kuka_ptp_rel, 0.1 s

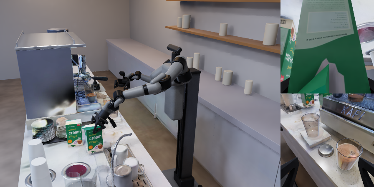R joints 43 40 69 -130 46 23 -80, 371 -351 169, 62 73 -28, 76 -65 0, 89. L joints -67 38 -60 -59 -84 -35 -21, 685 295 150, 64 8 -77, -13 99 0, 60. Torso joints 648. Base. Camera 835 1671 873, -29 -89 -34, -95 31 0

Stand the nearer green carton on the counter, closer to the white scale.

R: GRIP(89.7)
L: PTP_REL {A1 -0.14, A2 0.00, A3 0.10, A4 0.02, A5 0.00, A6 0.00, A7 0.00}
L: GRIP(49.2)
